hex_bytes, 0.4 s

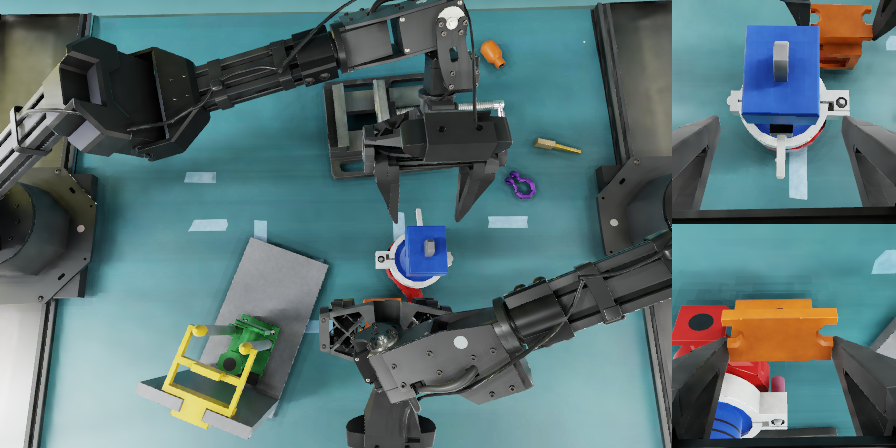R 47 610 21, 0 97 24, -100 0 -1, 56. L 98 523 134, 2 72 -70, -100 0 -3, 69. Camera 673, -2 97 23, 100 2 0

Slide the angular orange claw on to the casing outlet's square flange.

8008008008008008006F28018028068008008001B3
